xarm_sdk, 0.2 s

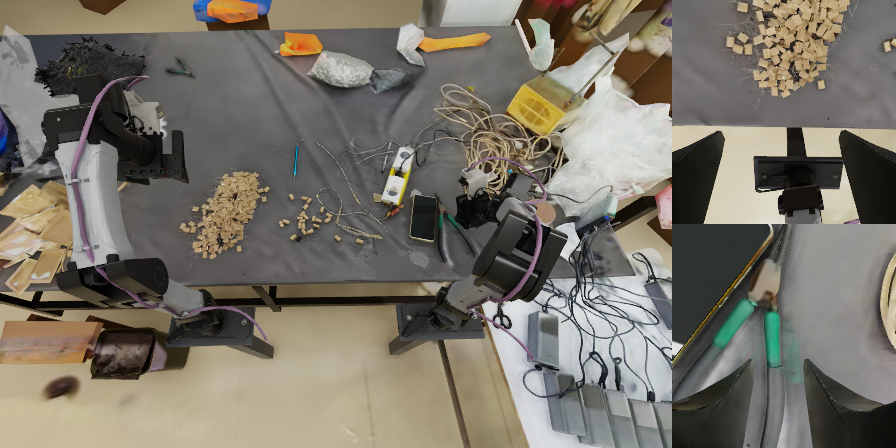R 294 -417 57, 59 26 -76, 43 -90 3, 36. L 274 356 312, 43 1 -90, 2 -100 0, 87. Camera -157 -26 897, 46 -1 -89, -3 -100 -1
right.set_servo_cartesian([293.7, -416.7, 57.0, 178.0, -40.4, 27.0])
right.set_gripper_position(355)
left.set_servo_cartesian([274.0, 355.7, 311.6, 179.9, -25.7, 1.1])
left.set_gripper_position(850)

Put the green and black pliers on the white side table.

right.set_servo_cartesian([285.7, -405.8, 29.0, 180.7, -39.8, 25.8])
left.set_servo_cartesian([274.1, 355.7, 311.7, 179.9, -25.7, 1.1])
